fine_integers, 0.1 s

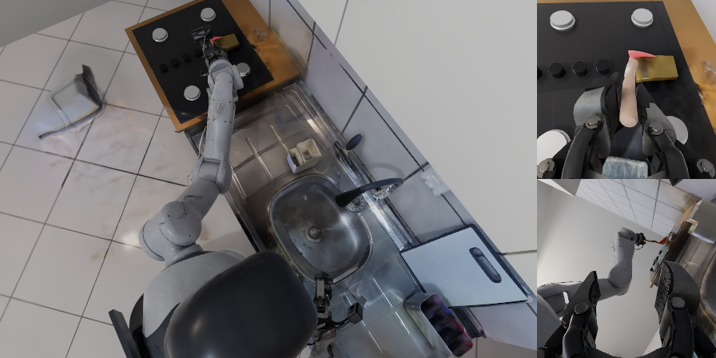R 297 -62 200, 46 81 35, 45 13 -88, 58. L 390 840 258, 19 91 -38, 98 -16 9, 10. Camera 153 25 1203, 16 26 -95, 86 -51 0
29695,-6217,19985,-12366,1134,-7428,5776,39022,83983,25795,-16137,-14549,-11719,1035

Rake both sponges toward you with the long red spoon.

29700,-6219,19979,-12380,1128,-7425,5827,39989,82273,26279,-15779,-14916,-11456,0
